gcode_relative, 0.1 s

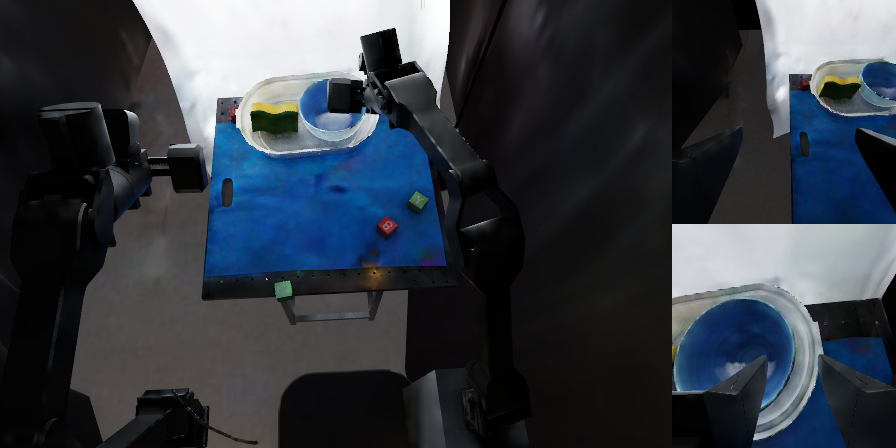R 580 -101 133, 66 9 -74, -1 -99 -13, 38. L 360 249 287, 78 0 -63, -1 -100 -2, 85. Camera -15 -3 817, 42 -2 -91, -6 -100 -1

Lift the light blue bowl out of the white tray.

T1 G91 G1 X-0.2 Y0.4 Z-2.0 A0.0 B0.0 C0.0 S36.5
